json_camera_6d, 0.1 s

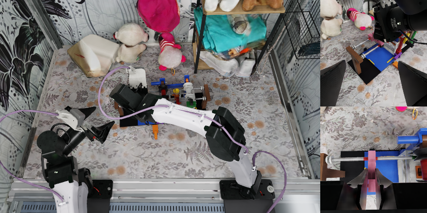R -82 -48 946, -4 -51 86, 100 -7 1, 12. L -205 33 822, 62 -70 35, 78 54 -32, 89. Camera 963, -3 -49 -87
{"right": {"position": [-0.082, -0.048, 0.946], "rotation": [-0.058, -0.859, -0.510, 0.997, -0.071, 0.008], "gripper": 0.012}, "left": {"position": [-0.205, 0.033, 0.822], "rotation": [-0.039, -0.469, -0.882, 0.782, 0.535, -0.319], "gripper": 0.089}}

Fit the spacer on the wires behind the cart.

{"right": {"position": [-0.084, -0.046, 0.948], "rotation": [-0.049, -0.860, -0.508, 0.998, -0.068, 0.019], "gripper": 0.026}, "left": {"position": [-0.205, 0.033, 0.822], "rotation": [-0.039, -0.469, -0.882, 0.782, 0.535, -0.319], "gripper": 0.090}}
